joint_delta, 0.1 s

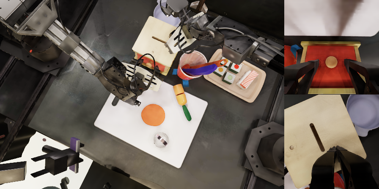R joints -23 19 2 1 38 0, 199 34 121, 19 47 -86, 93 -37 0, 0. L joints -9 23 17 47 67 56, 93 71 58, 67 0 -74, 0 100 0, 50. Camera -137 -9 707, 18 8 -98, 43 -90 0

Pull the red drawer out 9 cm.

R505505500499501502500 L500500500500500500496
